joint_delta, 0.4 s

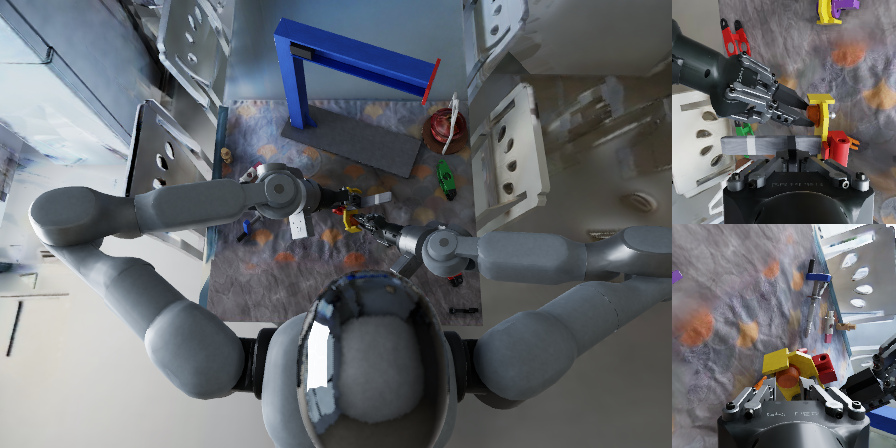R joints 6 33 -83 132 -25 -27 -20, 356 -14 139, 46 59 -66, 39 53 75, 27. L joints -18 -35 74 -126 25 -3 42, 387 -5 190, 25 -55 -79, 0 82 -57, 10. Camera -8 28 1217, 31 1 -95, 2 -100 -1

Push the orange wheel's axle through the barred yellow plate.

R502496502503505503497515 L500500500500500500499490
